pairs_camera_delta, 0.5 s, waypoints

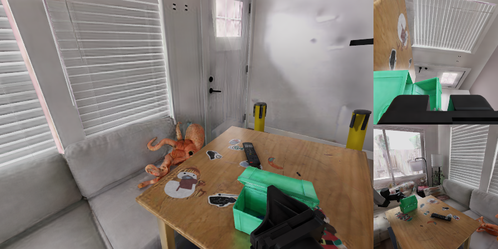R 159 123 320, -32 -38 87, -16 -88 -44, 3. Camera 358, -8 -93 -36

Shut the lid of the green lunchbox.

position x=+0 y=+5 z=-1 rotation rx=-0.3 ry=-0.7 rz=+0.0 grip=-3
